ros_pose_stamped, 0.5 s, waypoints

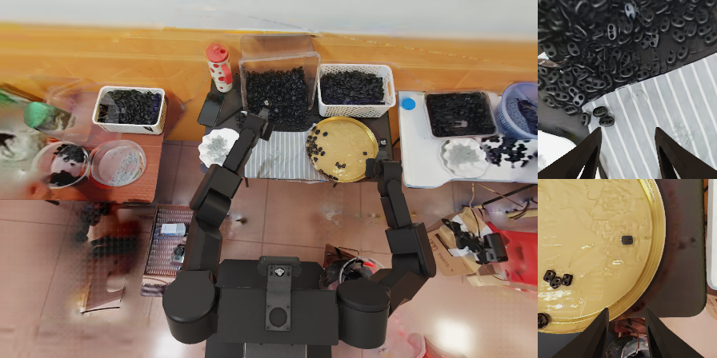R 504 -367 81, 42 0 -91, -1 -100 -1, 34. L 642 60 80, 34 -13 -93, -36 -93 0, 49. Camera 50 34 1208, 33 -1 -95, 3 -100 2
right_pose: {position: {x: 0.5041, y: -0.3674, z: 0.0807}, orientation: {x: -0.977, y: 0.004, z: -0.215, w: 0.002}}
right_gripper: {position: 0.0337}
left_pose: {position: {x: 0.6417, y: 0.0596, z: 0.0804}, orientation: {x: 0.966, y: -0.181, z: 0.182, w: 0.033}}
left_gripper: {position: 0.0489}

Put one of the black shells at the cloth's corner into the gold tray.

right_pose: {position: {x: 0.5040, y: -0.3675, z: 0.0806}, orientation: {x: -0.977, y: 0.005, z: -0.215, w: 0.002}}
right_gripper: {position: 0.0353}
left_pose: {position: {x: 0.6482, y: 0.0941, z: 0.0415}, orientation: {x: 0.971, y: -0.165, z: 0.168, w: 0.030}}
left_gripper: {position: 0.0498}
